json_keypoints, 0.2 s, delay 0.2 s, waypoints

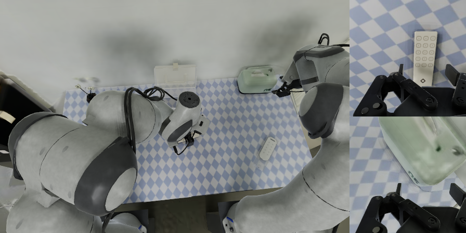R 593 -532 88, 39 27 -88, 77 -61 16, 88. L 384 -40 43, -1 0 -100, 97 23 -1, 78. Camera 74 35 950, 41 -4 -91, -9 -100 0
{"right": {"points": [545.6, -564.5, 193.2, 551.2, -499.3, 79.1, 634.4, -565.2, 96.2]}, "left": {"points": [384.6, -40.1, 163.3, 431.4, -28.3, 43.0, 335.9, -51.3, 43.6]}}

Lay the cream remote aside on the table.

{"right": {"points": [549.7, -571.4, 152.4, 556.4, -507.3, 37.8, 637.9, -575.4, 54.9]}, "left": {"points": [386.0, -43.6, 139.9, 433.7, -31.2, 20.1, 339.0, -55.6, 19.8]}}
